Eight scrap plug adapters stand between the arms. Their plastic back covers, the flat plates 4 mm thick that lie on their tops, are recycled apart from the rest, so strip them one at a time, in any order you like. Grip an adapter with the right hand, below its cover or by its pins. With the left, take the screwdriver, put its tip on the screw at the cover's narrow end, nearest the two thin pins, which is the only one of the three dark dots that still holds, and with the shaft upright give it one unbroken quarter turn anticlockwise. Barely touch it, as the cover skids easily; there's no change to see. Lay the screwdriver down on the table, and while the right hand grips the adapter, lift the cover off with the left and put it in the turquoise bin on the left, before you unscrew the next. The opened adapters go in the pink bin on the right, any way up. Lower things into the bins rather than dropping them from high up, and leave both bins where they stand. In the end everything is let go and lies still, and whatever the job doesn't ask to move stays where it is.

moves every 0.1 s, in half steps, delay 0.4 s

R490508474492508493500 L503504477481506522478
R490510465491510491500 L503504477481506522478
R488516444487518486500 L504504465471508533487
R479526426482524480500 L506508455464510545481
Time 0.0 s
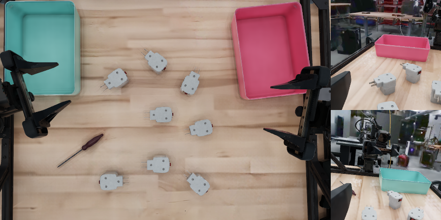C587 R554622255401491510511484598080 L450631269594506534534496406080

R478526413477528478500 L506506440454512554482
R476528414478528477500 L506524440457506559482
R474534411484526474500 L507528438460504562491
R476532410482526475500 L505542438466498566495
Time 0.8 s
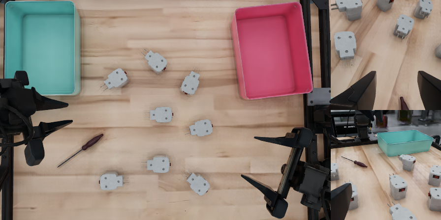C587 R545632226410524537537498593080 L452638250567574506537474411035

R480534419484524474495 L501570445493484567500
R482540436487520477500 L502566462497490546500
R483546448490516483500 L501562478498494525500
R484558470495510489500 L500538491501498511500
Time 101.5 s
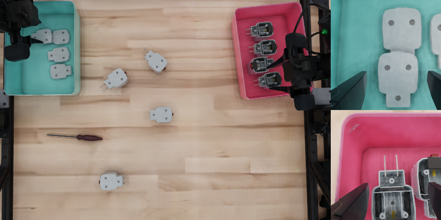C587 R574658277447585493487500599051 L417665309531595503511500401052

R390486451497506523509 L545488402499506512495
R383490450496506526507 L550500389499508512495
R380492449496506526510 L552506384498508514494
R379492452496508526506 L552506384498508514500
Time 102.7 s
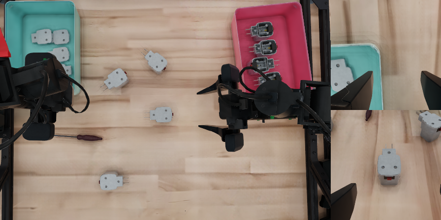C587 R522647255420559496495500600073 L440652259510600500498500400040

R491544500 L515550469
R497516499 L508558488
L500538500
L499512498
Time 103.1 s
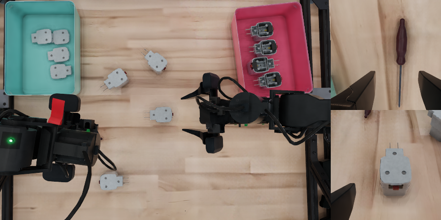C587 R514659253418557497496500600074 L449655239501600499492499400036

hold
hold
hold
hold
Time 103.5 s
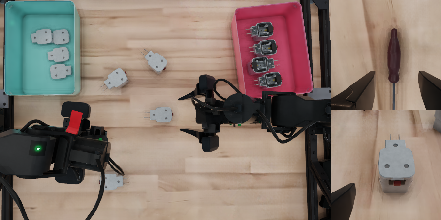C587 R514662253418557497496500600074 L451663237501600499492499400036

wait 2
R485516500 L500524500
R471534500 L500550500
R465538501501500502494 L497560499
R468534502501498502494 L497554499501498502500
R469528499500498500491 L497540499
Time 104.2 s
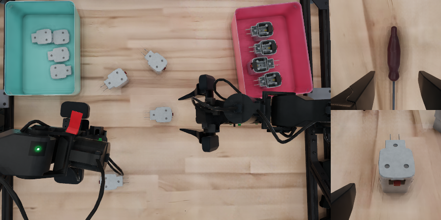C587 R513663253418557497496500600074 L450664237500600499492499400036

R470524501500500500494 L498532501
R471520500498500501494 L498522501
R473518499 L500516500
R484510499500500500488 L498510501500500500494
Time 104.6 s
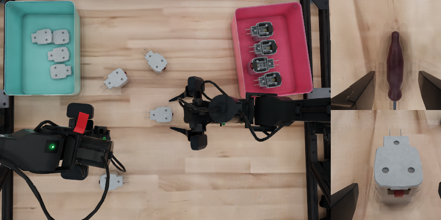C587 R507670253418557497495499600068 L450674236500600499492499400036

R494502501500500500488 L498504501500500500494
R500500500500500500488 L497502499499500503488
R500500500500500500488 L497502499499500503488
R500500500500500500488 L498502501500500500488
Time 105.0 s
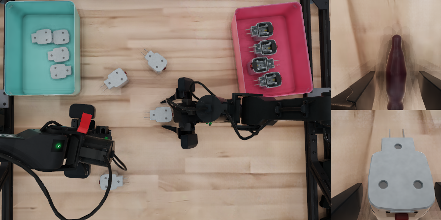C587 R501674253418557496495500600058 L450678236500600500493500400034

R498500501500500500488 L497502499500500500488
R500500500500500500488 L497502499500500500489
R500500500500500500494 L497502499501500502491
R501502502500500500494 L498502501501500502494
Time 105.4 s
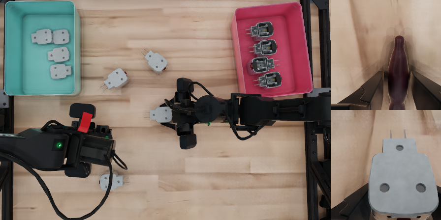C587 R501674253418557496495500600042 L450678237500600500493500400020

R500500500500500500494 L500500500500500500494
R500500500500500500504 L500500500498500501504
hold
hold
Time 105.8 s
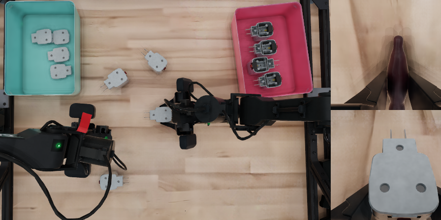C587 R501674253418557496495500600042 L450678237500600500493500400016

hold
hold
L500464500
L498428501
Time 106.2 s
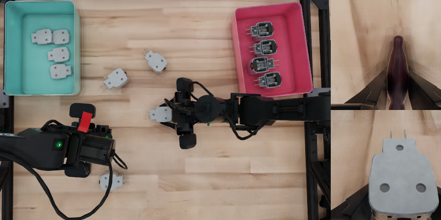C587 R501674253418557496495500600042 L450678237500600499493499400016

L510408502499504487500
L519408507496508477500
L542410514491514456500
L555410519487518442500
L562412520485522434500
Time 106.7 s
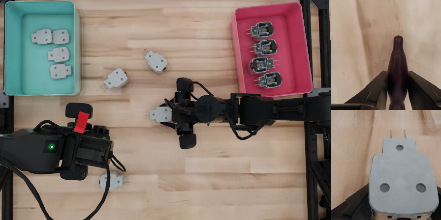C587 R501674253418557496495500600042 L450670236500600499493499400016

L564410519486524432500
L562412520484524431500
L562414520483524433500
L565428521480526437500
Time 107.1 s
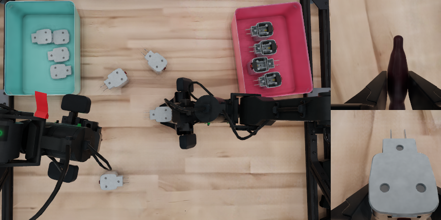C587 R501674253418557496495500600042 L458652239530595490482495402016

L565438523477530440500
L565452523475534445500
L565460523472536449500
L567470522471538452500
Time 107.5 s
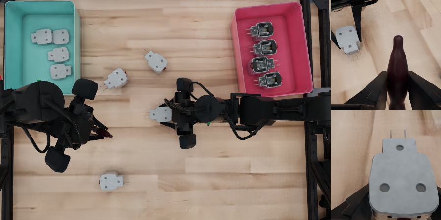C587 R501674253418557496495500600042 L473635243569565468461496408016

L568476524470538454500
L558488522474534461500
L551498521478530466500
L529520511486518480500
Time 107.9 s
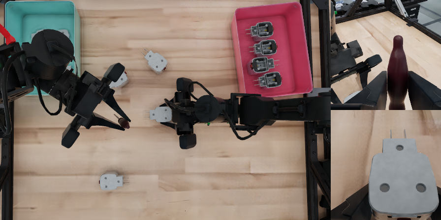C587 R501674253418557496495500600042 L487627248575529440439496421016

L512538508496506491500
L503540503
L503532503
L503514501
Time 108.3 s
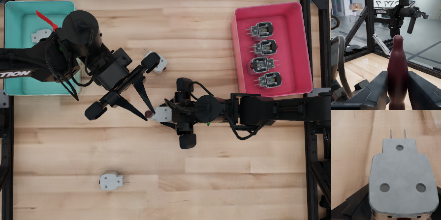C587 R501674253418557496495500600042 L497627251564501424424499436016

L501504502
hold
hold
hold
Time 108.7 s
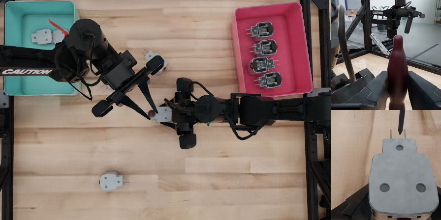C587 R501674253418557496495500600042 L497634252564501423423499436016

hold
hold
L503502501
L503508503
L503512501
L500514500
L500508500
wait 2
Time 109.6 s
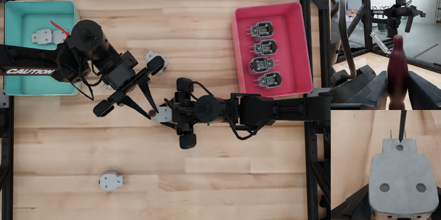C587 R501674253418557496495500600042 L498635252565501424424499435016

hold
hold
hold
L500500500498488501500
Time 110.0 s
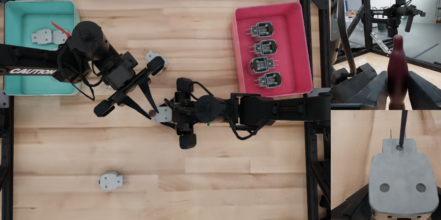C587 R501674253418557496495500600042 L498636252565500424424500435016

L500500500498478501500
L501500502497468499500
L501500502497466499500
L499500503497460499500
L499500503498458501500
L499500503498456501500
L502498504499454498500
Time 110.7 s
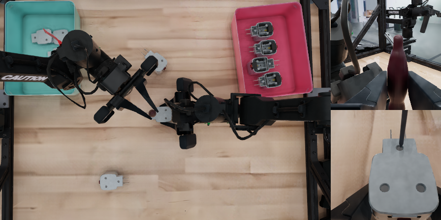C587 R501674253418557496495500600042 L498636252578499438438500422016

L500498504497450499500
L500498504497448499500
L498500505496448500500
L498500505496448500500
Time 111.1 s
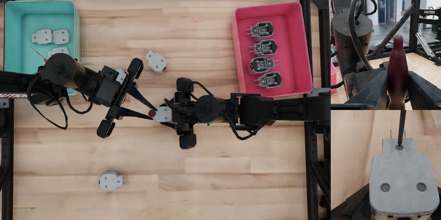C587 R501674253418557496495500600042 L498636252593500464464500407016

L498498505496448500500
L498500505498446501500
L497500503498448501500
L498500505497448499500
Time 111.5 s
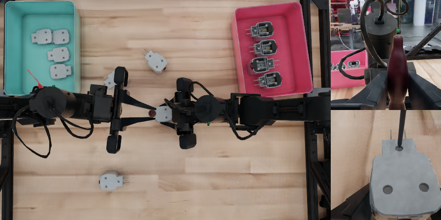C587 R501674253418557496495500600042 L498636253600499494494500400016

L497500503497450499500
L497500503497452499500
L497502503498454501500
L498502501496456502500
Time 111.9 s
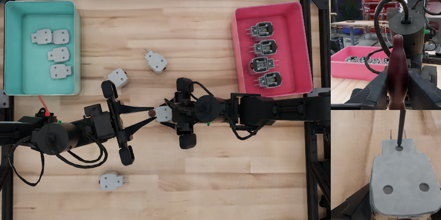C587 R501674253418557496495500600042 L498636254594500534534499406017

L496500502498458501500
L496500502498462501500
L496502502498466501500
L498502501498470501500
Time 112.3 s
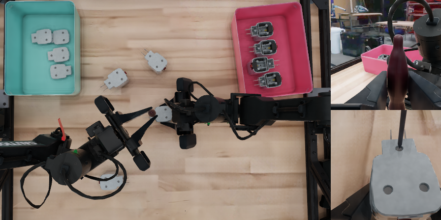C587 R501674253418557496495500600042 L498636254580500560560499420017

L498500501500484500500
hold
hold
hold
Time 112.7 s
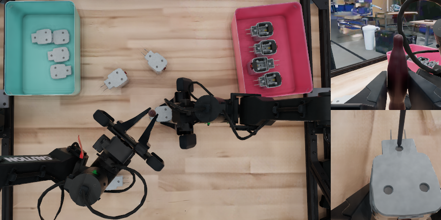C587 R501674253418557496495500600042 L497636254560500580580499440017

hold
L498474501
L498450501
L484448494491510509500
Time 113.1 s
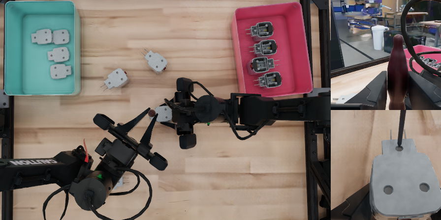C587 R501674253418557496495500600042 L497636254559500581581499441017

L473460488483520516500
L455486479476534529500
L445496475471542533500
L438506471467546539500
L437514472468546541500
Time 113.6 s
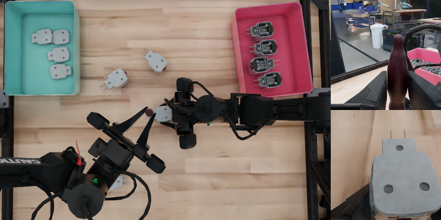C587 R501674253418557496495500600042 L495629254561506579579501438017

L437524474472542546500
L439530473473540547500
L440542475478538552500
L442550474481536555500
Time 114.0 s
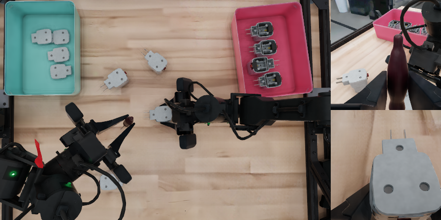C587 R501674253418557496495500600042 L482630248575542551554504416017

L445562475485534559500
L447566476487532559500
L445572477490532560500
L446574478491530561500
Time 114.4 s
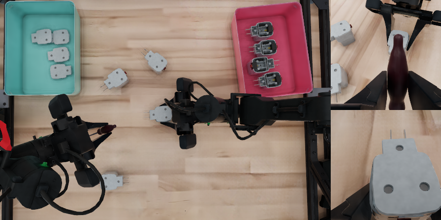C587 R501674253418557496495500600042 L471637244565571526533504406017

L451574479492528559500
L454574481492526554500
L470574487494518536500
L485574491496510520500
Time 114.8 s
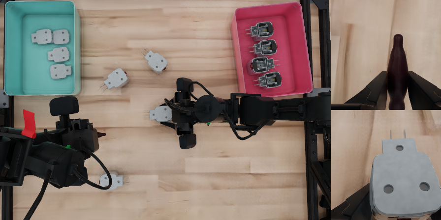C587 R501674253418557496495500600042 L459651240533594508509505401017

L497568497498504505500
L501556497
L504538498
L504524498
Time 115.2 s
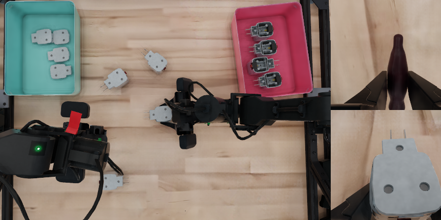C587 R501674253418557496495500600042 L450666237501600500493500400017

L504510500
L504502498
L504498498
hold
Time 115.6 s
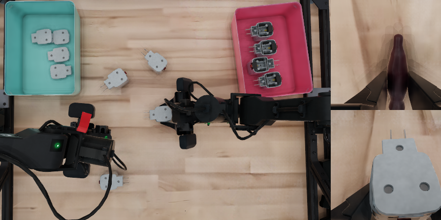C587 R501674253418557496495500600042 L450677237499600500492500400017

L504498498
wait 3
L502500499500500500518
L502500499500500500518
L500500500500500500513
hold
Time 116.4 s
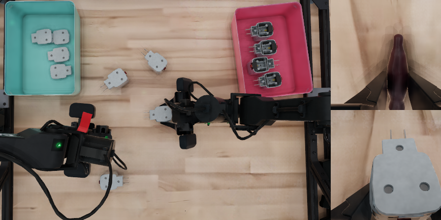C587 R501674253418557496495500600042 L450678237500600500492500400017

hold
hold
hold
L500464500
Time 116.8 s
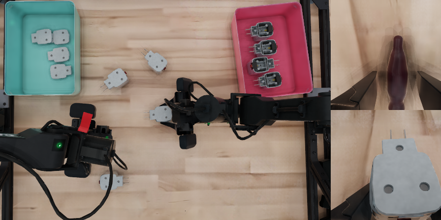C587 R501674253418557496495500600042 L450678237500600500492500400033

L500426500
L505410502
L509414505500500496500
L542428516499494478506
L569442526500490467506
L598454537503486453511
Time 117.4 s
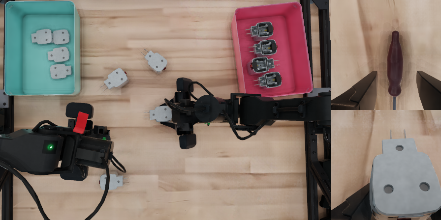C587 R501674253418557496495500600042 L450669237500600500492500400033

L614460542501484445509
L619464544500482443512
L617466543501482445508
L600482536503486453509
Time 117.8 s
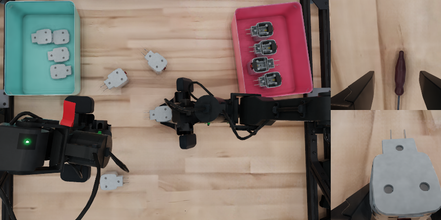C587 R501674253418557496495500600042 L460656240516599500497500400040

L587496531502488462506
L562522520501494478500
L546536514499496489500
L534552507
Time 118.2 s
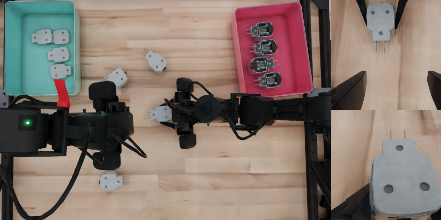C587 R501674253418557496495500600042 L483649248552585505508500400053

L528556505
L516536501
L504512500
hold
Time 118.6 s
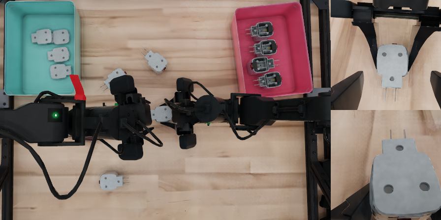C587 R501674253418557496495500600042 L496655253563577508514499401058

hold
L510512502501502497500
L518526505501504497500
L520532506
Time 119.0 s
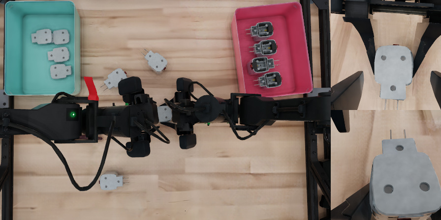C587 R501674253418557496495500600042 L498660253563577508514499401058

L520526504501504502500
L517516503
L513516500
L507510501500500500494
L504502500499500498494
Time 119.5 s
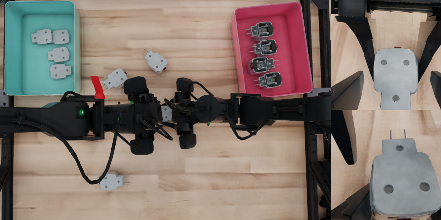C587 R501674253418557496495500600042 L502665254564577507512499401058

L502498499499500498488
L500500500500500500488
L500500500500500500488
L500500500500500500488
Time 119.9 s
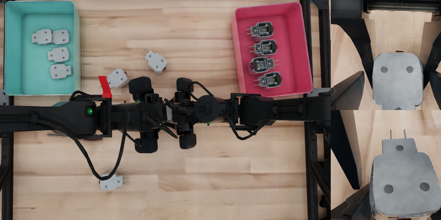C587 R501674253418557496495500600042 L503667254564577506511500401054

L500500500500500500488
L500500500500500500488
L500500500500500500494
L502500499500500500494
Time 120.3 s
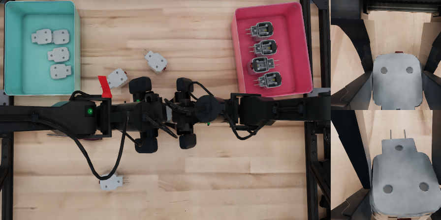C587 R501674253418557496495500600042 L503667254564577506510499401041

L500500500500500500494
L500500500500500500504
hold
hold
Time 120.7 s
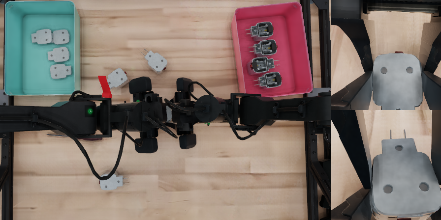C587 R501674253418557496495500600042 L503667254564577506510499401041

hold
L500490500
L500480500
L497464499
L493456499
L470442501
L449432499
L421450519501500506500
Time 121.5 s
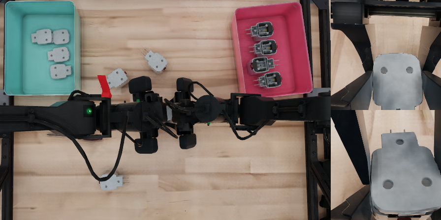C587 R501674253418557496495500600042 L503665254564577506510499401041

L403472538499500512500
R512476501 L389492555499500516500
R522452501 L383502562499500516500
R533436500 L381506567501500517500
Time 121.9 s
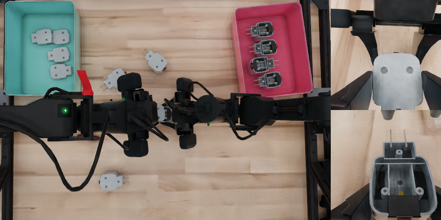C587 R501674253418557496495500600042 L496653254564577506511499401041

R538432500 L381506567499500518500
R548422504 L381502567499500518500
R556412507 L380504566499500518500
R571430525502500495500 L381504567499500518500
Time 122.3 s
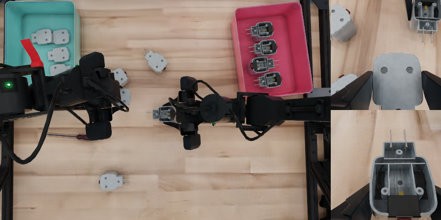C587 R504668253418557496495500600042 L474650265556583506511499401041

R582452544501498488500 L381504567499500518500
R592480566503498483500 L381502567499500518500
R596494579502496479500 L381502567501500517500
R600504584503496477500 L397514558500500513500
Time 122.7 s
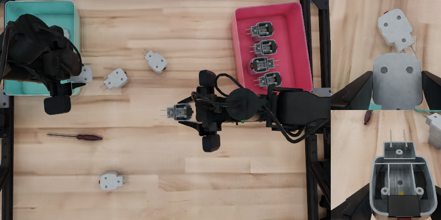C587 R514652255418557496495500600042 L451650278546589505511500401041

R598502585502496479500 L412526549499500512500
R597502583502496479500 L447552529500500509500
R598500585502496481500 L472572515
R598498585504496480500 L490578507
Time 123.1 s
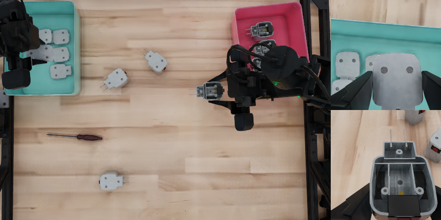C587 R533648268426567496494500600042 L427651292535593504511500401041

R598500585503496479500 L496574506
R598500585503496479500 L500558500
R598500585502496479500 L500544500
R594502585502496479500 L501522502
